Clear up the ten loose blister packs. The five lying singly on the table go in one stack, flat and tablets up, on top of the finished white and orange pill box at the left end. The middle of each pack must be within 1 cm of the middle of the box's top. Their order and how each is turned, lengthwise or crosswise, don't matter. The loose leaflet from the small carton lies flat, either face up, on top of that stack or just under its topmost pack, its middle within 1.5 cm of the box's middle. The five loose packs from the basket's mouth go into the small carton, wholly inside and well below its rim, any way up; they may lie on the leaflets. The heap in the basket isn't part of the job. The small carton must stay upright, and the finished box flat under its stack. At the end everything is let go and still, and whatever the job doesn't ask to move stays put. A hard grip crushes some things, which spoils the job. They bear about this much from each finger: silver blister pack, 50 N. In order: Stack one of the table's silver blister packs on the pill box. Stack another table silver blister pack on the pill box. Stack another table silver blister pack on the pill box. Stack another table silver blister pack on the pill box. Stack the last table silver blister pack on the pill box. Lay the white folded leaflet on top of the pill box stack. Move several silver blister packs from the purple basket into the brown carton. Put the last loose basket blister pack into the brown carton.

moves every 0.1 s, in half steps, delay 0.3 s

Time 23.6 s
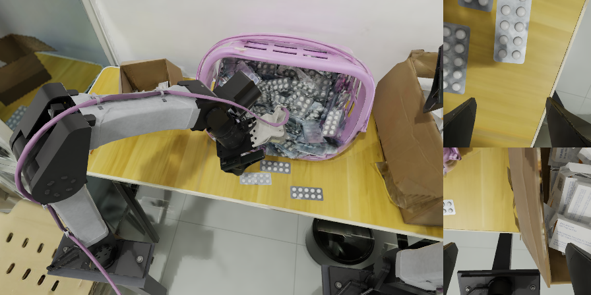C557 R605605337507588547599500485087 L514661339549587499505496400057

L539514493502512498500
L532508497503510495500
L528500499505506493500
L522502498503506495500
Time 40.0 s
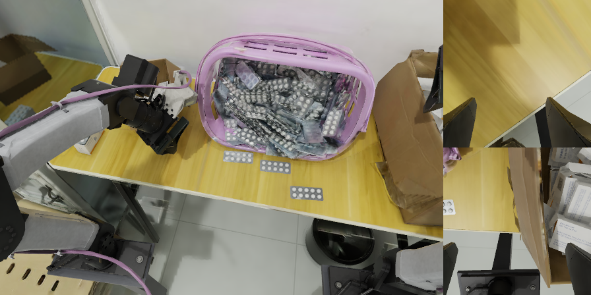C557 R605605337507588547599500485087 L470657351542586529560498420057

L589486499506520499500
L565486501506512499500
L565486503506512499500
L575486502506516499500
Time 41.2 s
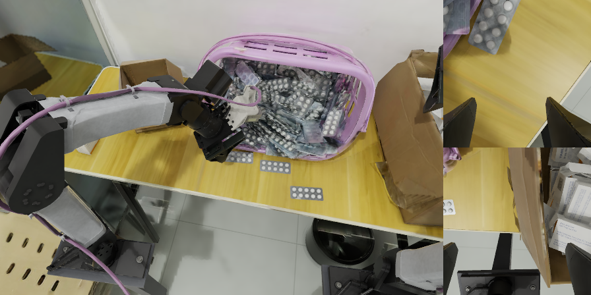C557 R605605337507588547599500485087 L503659348548586513531497405057

L596492494504530497500
L569496491502524500500
L569496491502524500500
L578494493502524500500
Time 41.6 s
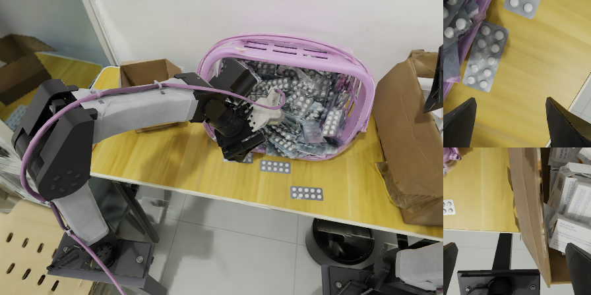C557 R605605337507588547599500485087 L515659348550586509520498402057

L592494493504528497500
L567496489502522498500
L551510491502518498500
L542516495502516498500
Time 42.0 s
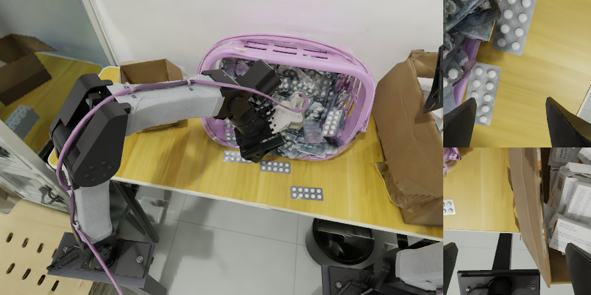C557 R605605337507588547599500485087 L526660348550587503508498400057

L541524493502514498500
L539518491502512498500
L531512493502510498500
L526506496503506495500
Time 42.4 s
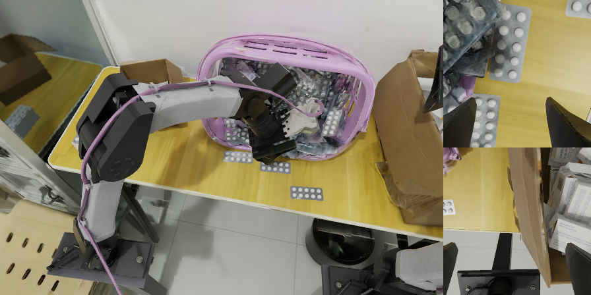C557 R605605337507588547599500485087 L531665348549587498501497400057

L522506496503504495500
L517510495503504495500
L511518492
L506524487
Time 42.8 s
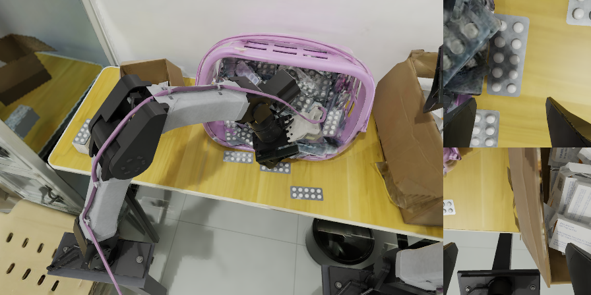C557 R605605337507588547599500485087 L534667349550586497499498400057

L502530486
L502526486
L502520486
L502514486
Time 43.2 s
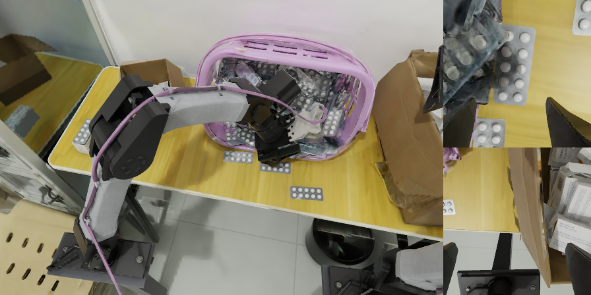C557 R605605337507588547599500485087 L535669350552585498499499400057

L502512486
L502510488
L504510487
L504510487
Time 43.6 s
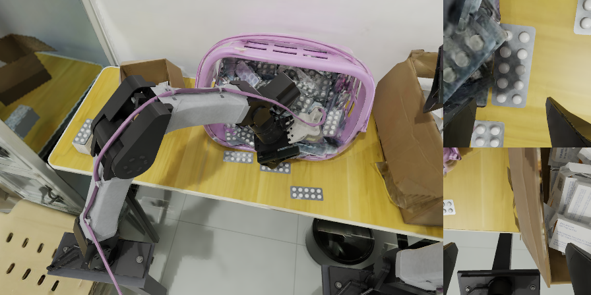C557 R605605337507588547599500485087 L535670349552586498498499400057

L504510487
L504510487
L504510487
L504510487
L502510488
L500508490
L501504494
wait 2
L502506500
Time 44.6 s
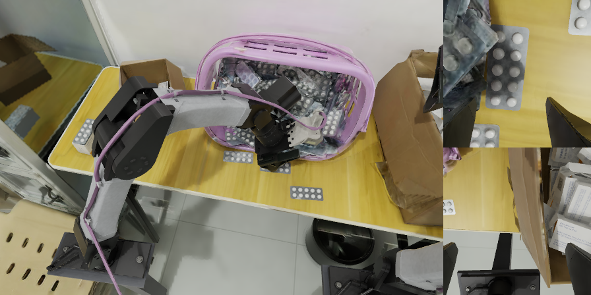C557 R605605337507588547599500485087 L535671348551586497497498400057

L500512500498498502500
L500516500
L500518500
L500516502500496500500
L498514502
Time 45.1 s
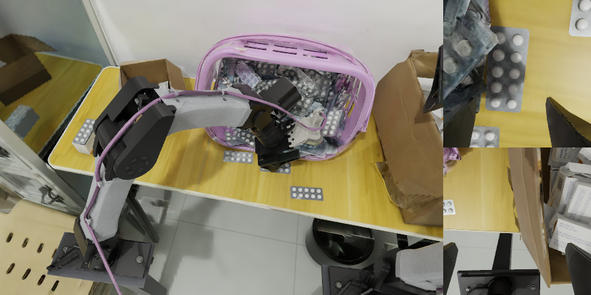C557 R605605337507588547599500485087 L535672348550586497497498400057

L498516500
L498518500498494502500
L496518501498494502500
L496518501498494502500
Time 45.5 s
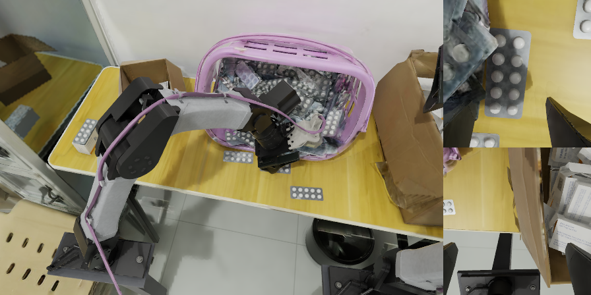C557 R605605337507588547599500485087 L536674348551586497497498400057

L496518501
L496516503
L496518501
L496518501
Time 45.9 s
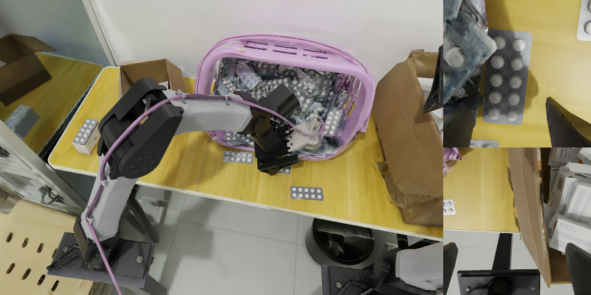C557 R605605337507588547599500485087 L536677348551586497497498400057

L496518501
L496518501
L496518501
L496518501
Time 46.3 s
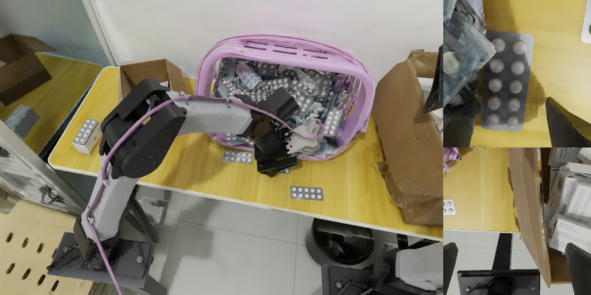C557 R605605337507588547599500485087 L536680348551586497498498400057

L492518499499496504500
L500500500500500500500
hold
hold
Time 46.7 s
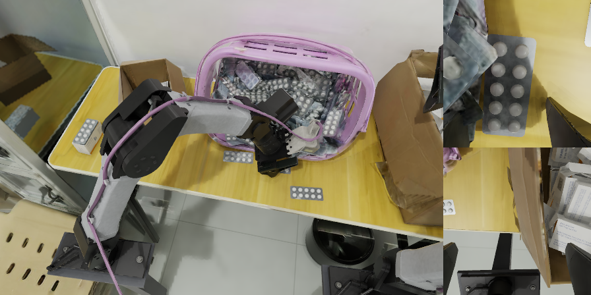C557 R605605337507588547599500485087 L536680349552585498498499400057

hold
L500500500500500500473
L500500500500500500473
L500500500500500500484
L500500500500500500493
L500502500500500500493
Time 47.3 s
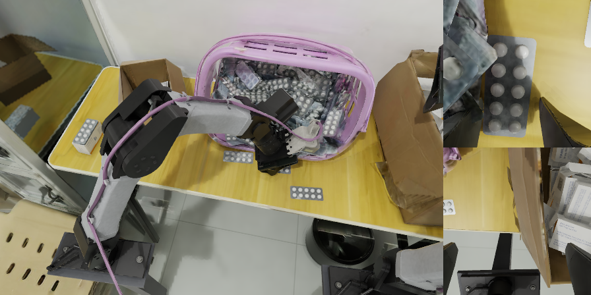C557 R605605337507588547599500485087 L537680349552585498498499400037

L500500500500500500493
L494482491
L489464482
L467432473500494500490
L448402466500488500490
L434400483503478495504
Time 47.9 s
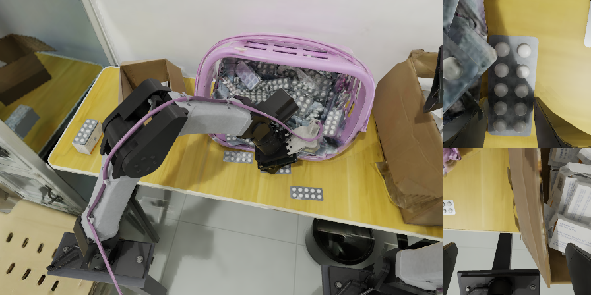C557 R605605337507588547599500485087 L536680348552585497497499400037

L429414502509470490500
L416442508505466495490
L436464515504470497490
L433468523506468497504
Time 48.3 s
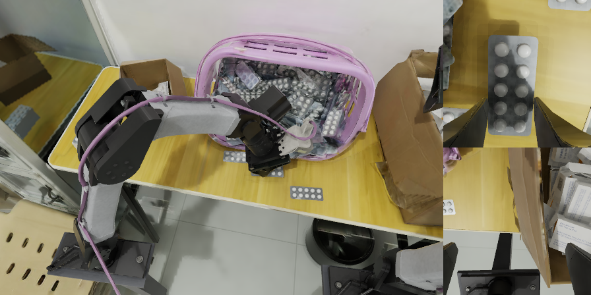C557 R605605337507588547599500485087 L527670341551586498501497400037

L427466522508466497500
L410460521506462497490
L437458525507470495490
L437462523507470495504
